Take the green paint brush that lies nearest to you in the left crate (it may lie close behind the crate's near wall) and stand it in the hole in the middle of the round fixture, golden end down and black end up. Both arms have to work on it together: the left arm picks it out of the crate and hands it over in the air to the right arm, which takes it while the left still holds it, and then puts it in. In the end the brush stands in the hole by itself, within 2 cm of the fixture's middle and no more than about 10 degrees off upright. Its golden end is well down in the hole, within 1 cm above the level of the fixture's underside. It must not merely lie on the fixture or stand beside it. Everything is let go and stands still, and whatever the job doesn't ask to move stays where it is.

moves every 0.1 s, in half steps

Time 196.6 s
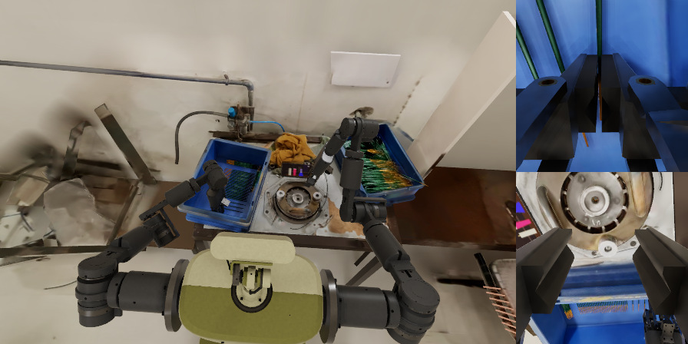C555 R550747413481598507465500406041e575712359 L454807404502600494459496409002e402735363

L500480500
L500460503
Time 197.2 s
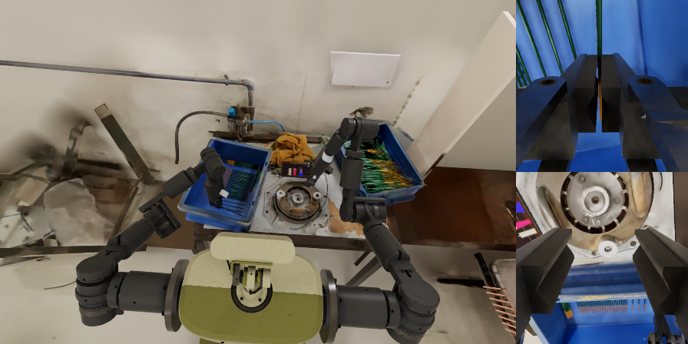C555 R550747413481598507465500406041e575712359 L454787405501600494459495409002e403725368

L505396512
L505420509
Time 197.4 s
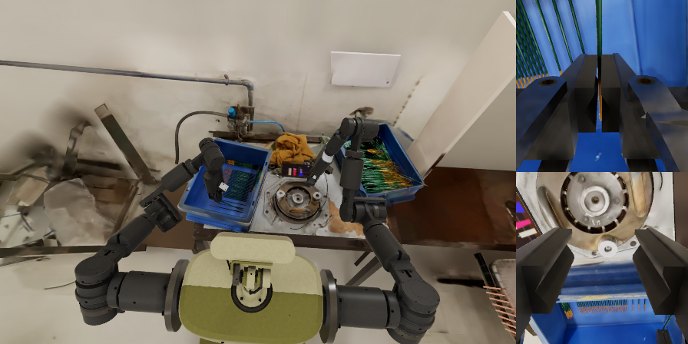C555 R550747413481598507465500406041e575712359 L455777406502600494459495409002e405720371

L504446507
L501476502
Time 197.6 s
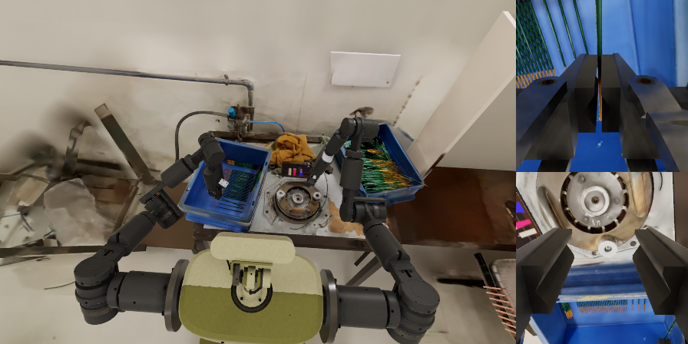C555 R550747413481598507465500406041e575712359 L455772407502600494459495409003e406717372

L500494500
hold
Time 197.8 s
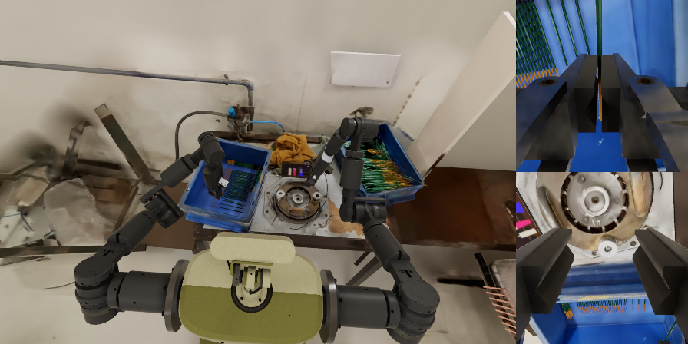C555 R550747413481598507465500406041e575712359 L455772407502600494459496409003e406716372

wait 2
R493492498499500506500 L517490502499498493500
R486484496502500512500 L533480502499496486500
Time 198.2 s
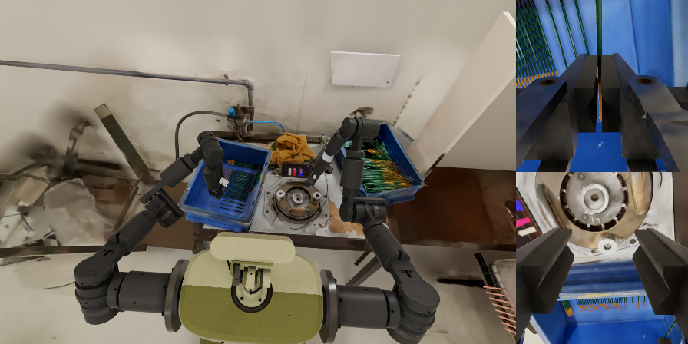C555 R549746413479597507465500406041e574712359 L457771407505600493460496409003e406716372

R471470493504500520500 L565464503497492471500
R460460489506500529500 L593450506494488458500
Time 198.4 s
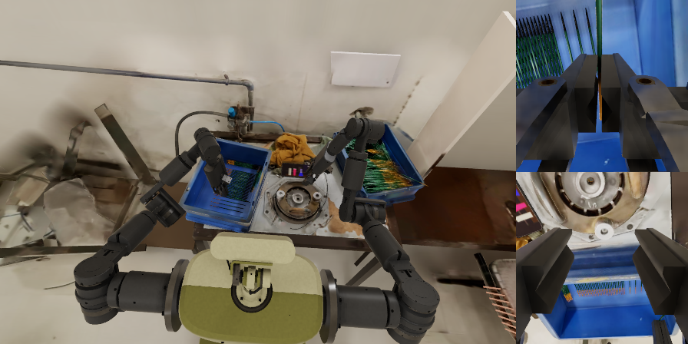C555 R545742412470595510465498406041e574713359 L465766407518598492463500407003e406717371

R456454487507502533500 L604462507495484450500
R453452487505502535500e503512497 L610476508494482445500
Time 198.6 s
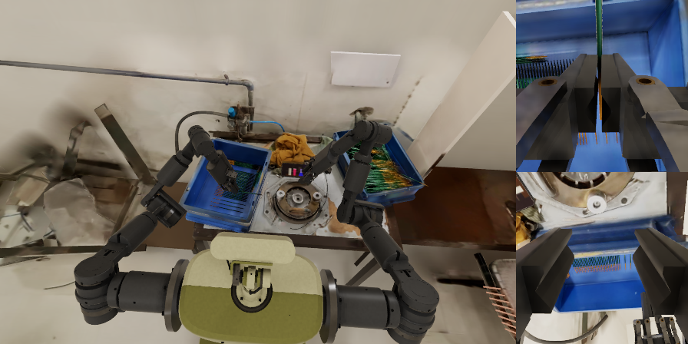C555 R542738411461591512464497407041e573714358 L474762408533594493468504405003e407718371

R457454489504500530500e507512499 L610492505493482441500e481568471
R463460489504498527500 L610502505493482441500e478586458
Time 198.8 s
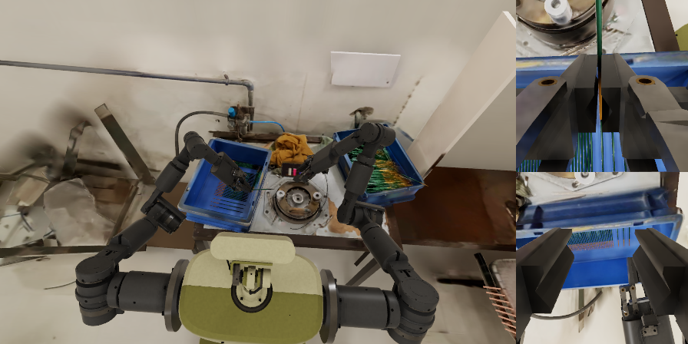C555 R535732409448585514465494406041e573715358 L490761409559581494477509403003e405728366

R475474492502500519500 L609506503493482441500
R486486496500500510500 L609506506492480440500
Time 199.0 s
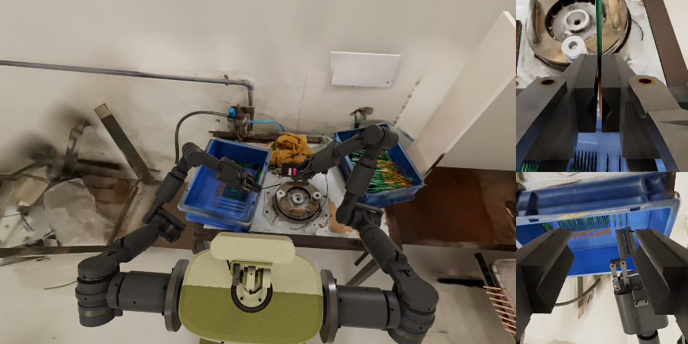C555 R534730409444581514465492406041e573716358 L502762410576565497487511401003e405738360

R493494498e516508500 L598506505492482447500
Re523508502 L586506504493486454500e510562443
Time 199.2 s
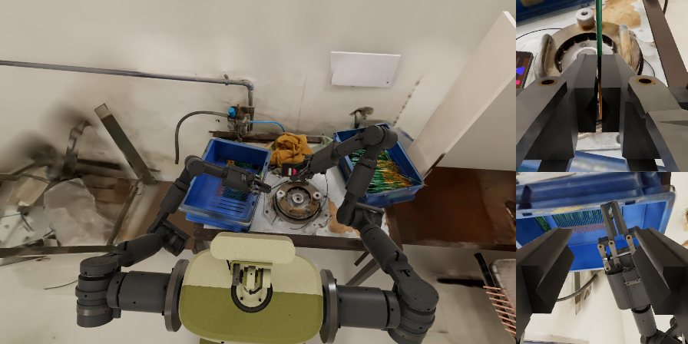C555 R532729408442580513466491406041e574716358 L513762411587549500495510401003e407746353

L558502501495490468500e496534467
L534500500496494480500
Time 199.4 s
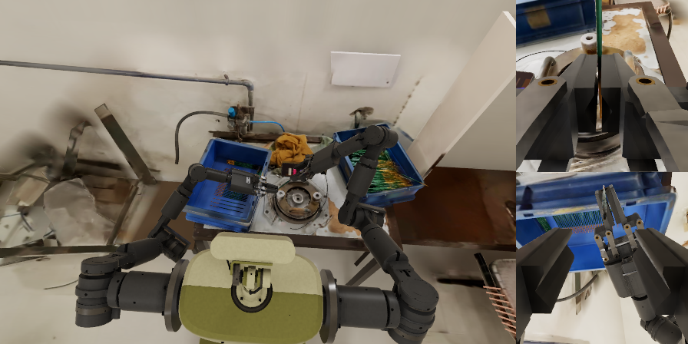C555 R532729408442580514466492406041e575717358 L518763410592540502498509400003e407750350

L516502500498498491500
Re511504501
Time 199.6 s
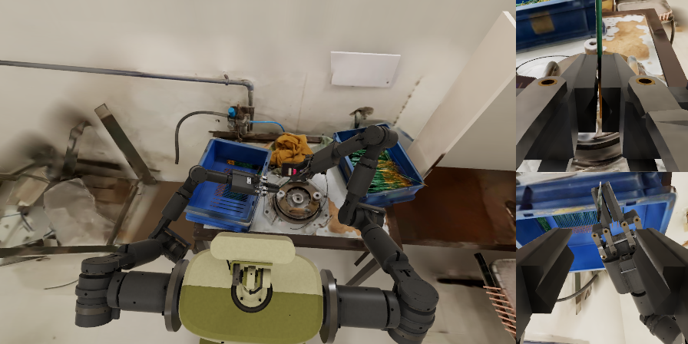C555 R532729408442580514466492406041e575717358 L519763411593538503500509400003e408750349

Re511504501
hold
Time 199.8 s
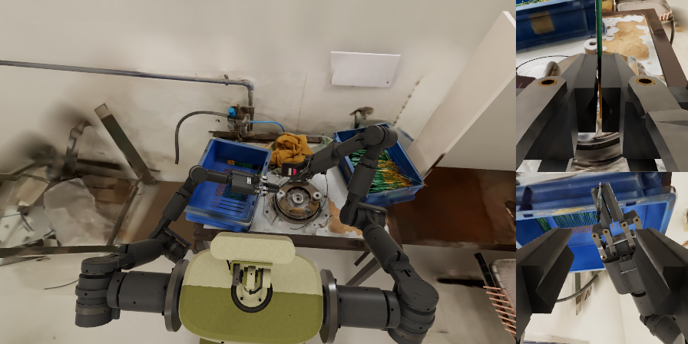C555 R532729408442581513466491406041e576717358 L519763411593538503500509400003e408750349

hold
hold
R495512504500500500495
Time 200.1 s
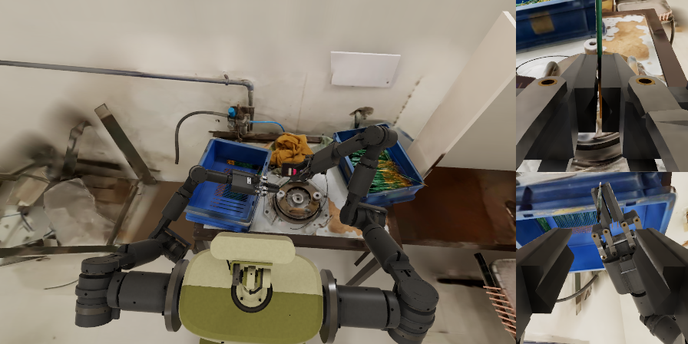C555 R532729408442580514466491406040e576717358 L519763411593538503500509400003e408750349

R491524508500500500495
R485538507500500500492
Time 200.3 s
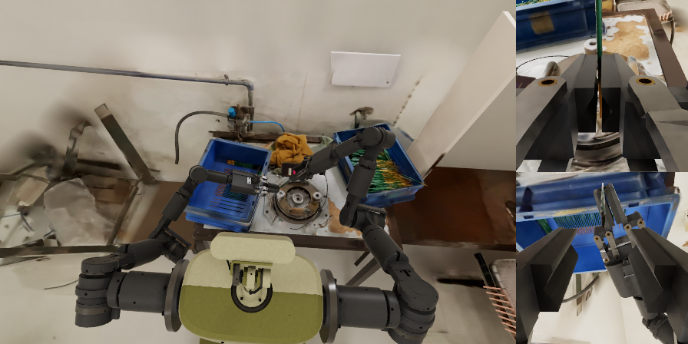C555 R532731409442580514466492406036e576718358 L519763411593538503500509400003e408750349

R479546507500500500492
R480544504500500500492e510534487
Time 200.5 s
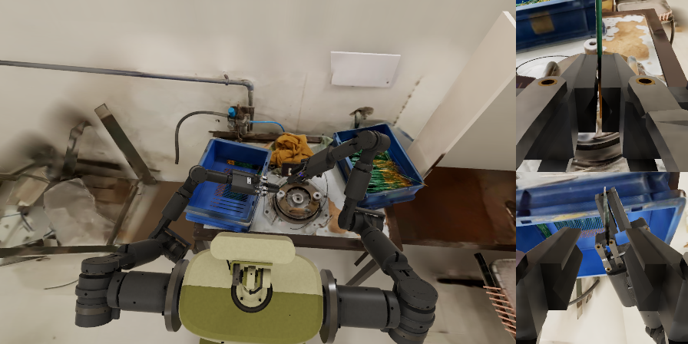C555 R529737410442580514466492406028e576723356 L519763411593538503500509400003e408750349

R481540502500500500492e513532487
R488530502500500500492
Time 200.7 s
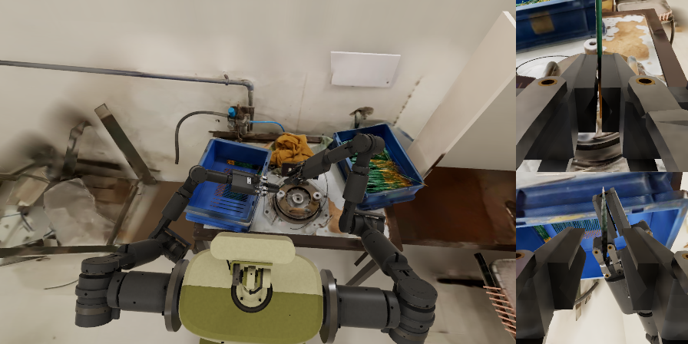C555 R527741410442580514466492406022e576726354 L519763411593538503500509400003e408750349

R493518501500500500492
R497508500500500500492
